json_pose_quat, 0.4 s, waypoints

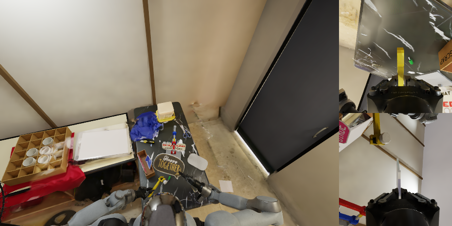R 348 -94 318, 44 83 35, -65 3 76, 6. L 276 98 168, 37 -67 -64, 79 59 -17, 14. Camera -47 -12 1398, 66 -1 -75, -1 -100 1
{"right": {"position": [0.348, -0.094, 0.318], "rotation": [0.433, -0.041, 0.570, 0.697], "gripper": 0.006}, "left": {"position": [0.276, 0.098, 0.168], "rotation": [0.339, 0.373, 0.825, -0.256], "gripper": 0.014}}

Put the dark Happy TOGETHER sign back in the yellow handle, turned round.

{"right": {"position": [0.335, -0.095, 0.226], "rotation": [0.435, 0.110, 0.579, 0.681], "gripper": 0.000}, "left": {"position": [0.294, 0.105, 0.108], "rotation": [0.246, 0.411, 0.875, -0.072], "gripper": 0.000}}
